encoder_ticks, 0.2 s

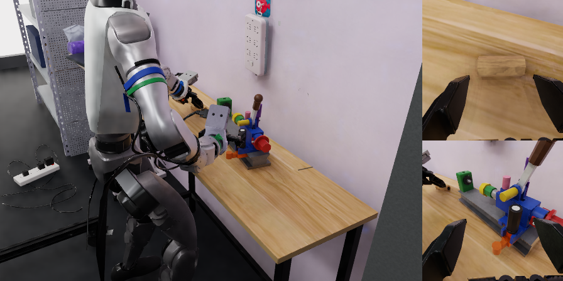R joints -13 -44 63 16 35 -39 2, 241 -45 119, 64 75 -17, 76 -65 0, 78. L joints -14 6 38 19 2 34 -9, 258 341 39, 62 35 -70, 49 -87 0, 72. Camera -87 -875 585, 28 83 -48, 95 -32 0
1896,1548,2769,2232,2447,1606,2066,78,1887,2115,2480,2262,2068,2437,1948,72

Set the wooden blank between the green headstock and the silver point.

1896,1548,2769,2232,2447,1606,2066,79,1823,2157,2487,2440,2069,2334,1957,73
